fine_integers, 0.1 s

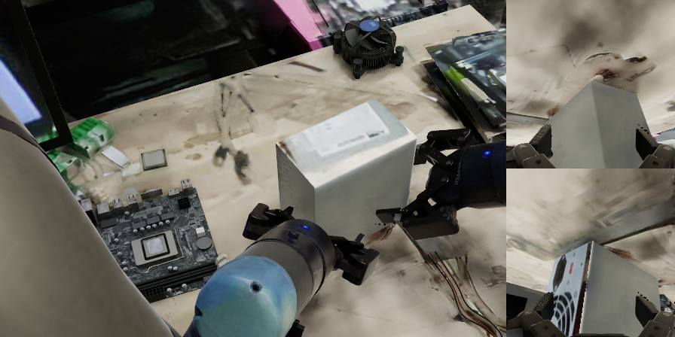R 535 -221 62, 50 70 -51, -85 52 -12, 88. L 492 -126 62, 69 -40 -61, 58 80 14, 88. Camera -4 5 719, 68 -7 -73, -18 -98 -7
53507,-22098,6200,-11104,18375,4780,8760,49176,-12554,6231,7652,20993,-1888,8760

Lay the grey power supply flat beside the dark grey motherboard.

53337,-21807,6034,-11116,18390,4813,8760,49324,-12811,6218,7643,20981,-1886,8760
